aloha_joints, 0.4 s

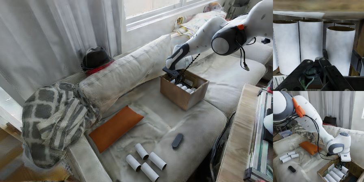R joints -20 88 -12 -61 22 148 64, 596 -332 289, 1 -1 -100, 97 -23 1, 43. Camera 275 543 1071, 47 -54 -70, -79 -61 -6
[-0.351, 1.528, -0.218, -1.066, 0.380, 2.585, 1.109, 0.49]

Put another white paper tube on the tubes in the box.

[-0.352, 1.530, -0.215, -1.064, 0.383, 2.585, 1.104, 0.05]
